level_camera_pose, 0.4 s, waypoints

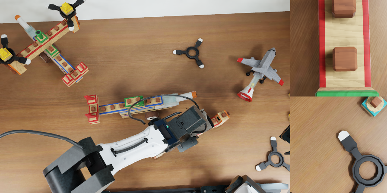R 429 682 143, 28 91 32, 75 0 -66, 56. L 145 813 181, 43 88 23, 44 2 -90, 31. Camera 893, -1 93 36, 100 1 0
R607671286528591532575500434056 L536703295543588523544502410031

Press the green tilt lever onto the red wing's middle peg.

L532709292537591519545500411000
